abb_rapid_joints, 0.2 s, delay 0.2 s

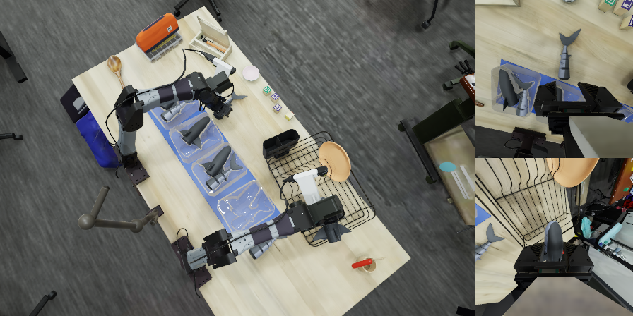R joints -15 116 110 -52 8 -82, 503 -403 183, 48 -26 -84, 77 -33 55, 54. L joints -7 113 96 -59 -6 -26, 435 217 104, 24 8 -97, 35 -94 1, 70. Camera 180 -306 1258, 16 24 -96, 82 -57 0
T_ROB_R: MoveAbsJ [-14.6,116.1,110.5,-51.9,7.9,-82.2], vmax, fine, tool0;
T_ROB_R: g_MoveTo 54.3;
T_ROB_L: MoveAbsJ [-6.8,112.8,95.6,-59.2,-6.3,-26.2], vmax, fine, tool0;
T_ROB_L: g_MoveTo 70.5;

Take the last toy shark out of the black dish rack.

T_ROB_R: MoveAbsJ [-17.8,105.7,101.8,-53.8,14.3,-72.9], vmax, fine, tool0;
T_ROB_R: g_MoveTo 13.2;
T_ROB_L: MoveAbsJ [-6.8,112.8,95.6,-59.3,-6.3,-26.1], vmax, fine, tool0;
T_ROB_L: g_MoveTo 71.7;
